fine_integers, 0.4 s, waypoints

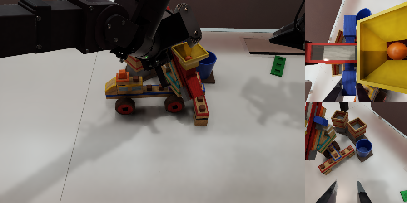R 391 -230 231, 45 64 -62, 81 -58 -2, 26. L 387 20 195, 70 -29 -65, -71 -38 -60, 16. Camera -74 40 533, 68 -2 -74, 0 -100 2
39104,-22961,23103,-22410,-11381,-10671,2635,38714,2034,19535,-21357,16145,-11876,1593

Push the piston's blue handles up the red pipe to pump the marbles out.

39088,-22979,23085,-22419,-11377,-10668,2693,37634,1392,18167,-20975,17472,-11819,0
